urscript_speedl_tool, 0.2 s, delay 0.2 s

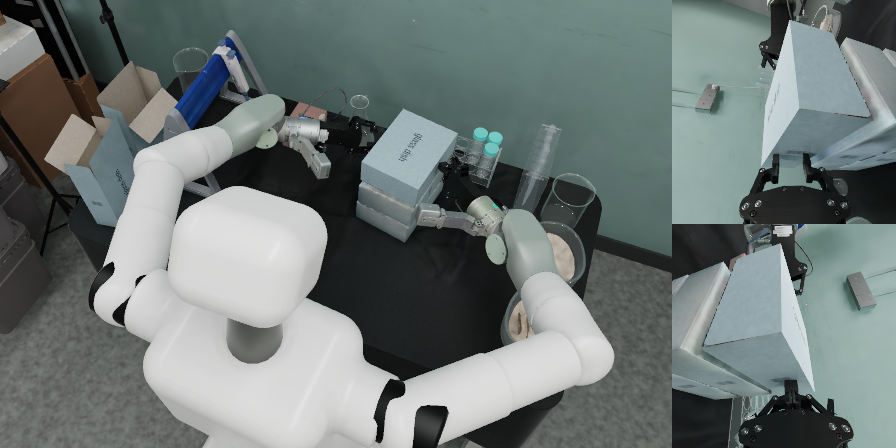R 238 1068 854, -41 17 90, 15 -96 25, 0. L 94 1074 942, 98 18 3, -17 96 -24, 31. Camera 1255, 0 83 55, 100 0 0

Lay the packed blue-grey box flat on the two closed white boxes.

speedl(in_tool([-0.004, -0.022, 0.001, 0.00, 0.00, 0.00]), a=5) # right
rq_move(255) # right
speedl(in_tool([-0.008, 0.021, 0.001, 0.00, 0.00, 0.00]), a=5) # left
rq_move(142) # left
